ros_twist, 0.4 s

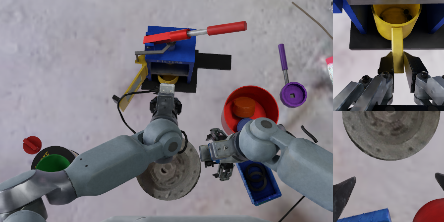R 228 -103 104, -5 29 -96, 99 17 0, 101. L 429 23 72, 58 -4 -82, -7 -100 0, 14. Camera 127 26 1329, 19 0 -98, 0 -100 0

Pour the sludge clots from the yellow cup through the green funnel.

right_twist: {linear: {x: 0.000, y: 0.000, z: 0.000}, angular: {x: 0.00, y: 0.00, z: 0.00}}
right_gripper: {position: 0.101}
left_twist: {linear: {x: -0.134, y: 0.008, z: 0.009}, angular: {x: 0.00, y: 0.00, z: 0.00}}
left_gripper: {position: 0.000}
